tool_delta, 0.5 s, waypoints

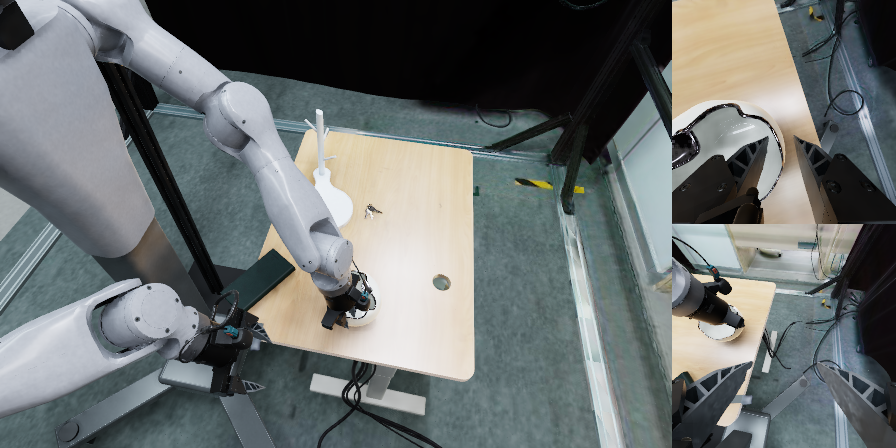R -128 726 228, 59 80 -3, -5 1 -100, 78. L 32 890 382, 23 97 -12, -47 0 -88, 31. Camera 953, 0 80 60, 100 0 0

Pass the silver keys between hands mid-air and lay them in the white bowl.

L509496456499500500501
